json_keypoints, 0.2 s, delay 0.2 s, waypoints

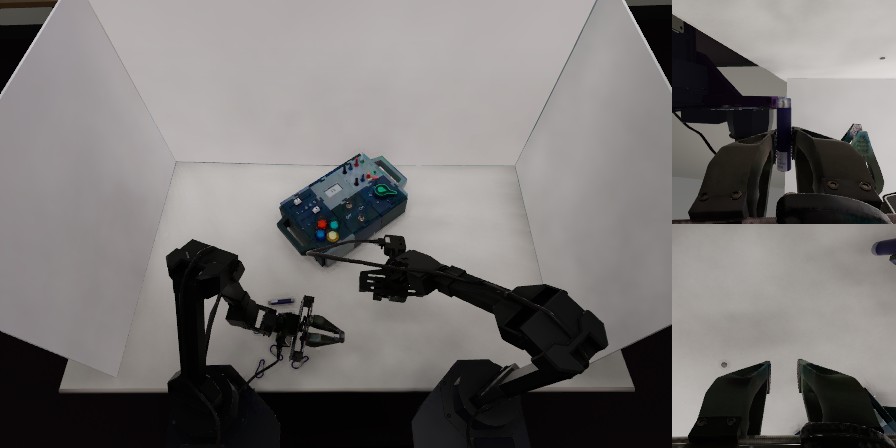R 230 -103 127, 3 14 -99, 9 99 14, 21. L 145 12 107, -17 -95 -26, 98 -17 -1, 12. Camera -127 5 1078, 51 0 -86, -3 -100 -2
{"right": {"points": [226.9, -119.6, 245.6, 228.5, -123.3, 123.9, 232.1, -83.2, 129.5]}, "left": {"points": [165.3, 126.3, 138.3, 160.1, 9.6, 106.8, 129.0, 15.1, 107.3]}}

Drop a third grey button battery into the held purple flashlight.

{"right": {"points": [262.2, -173.7, 214.4, 260.8, -178.4, 92.8, 265.4, -138.4, 98.0]}, "left": {"points": [165.3, 126.2, 138.8, 154.7, 10.5, 107.3, 135.0, 14.0, 107.5]}}
